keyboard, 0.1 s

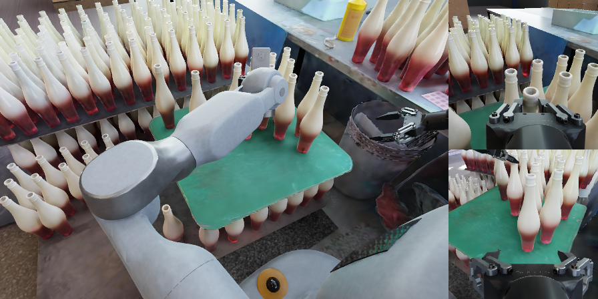R 451 498 546, -69 58 44, 54 0 84, 102. L 88 443 726, 0 46 89, 100 0 -1, 28. Camera 705, 0 74 68, 100 0 0

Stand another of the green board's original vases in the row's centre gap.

L> d1 r8 x28
